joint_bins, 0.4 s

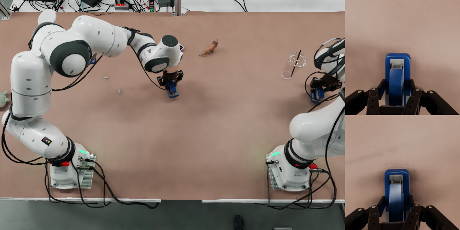R joints -18 14 -13 -145 11 157 -27, 372 -767 28, -2 2 -100, -23 -97 -2, 55. L joints -33 33 -19 -110 19 141 -84, 392 47 50, 0 0 -100, 33 -94 0, 55. Camera -286 19 1137, 42 1 -91, 1 -100 -1

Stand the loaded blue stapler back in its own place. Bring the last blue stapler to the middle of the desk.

128 130 128 128 128 129 129 42 125 135 130 133 130 130 125 40
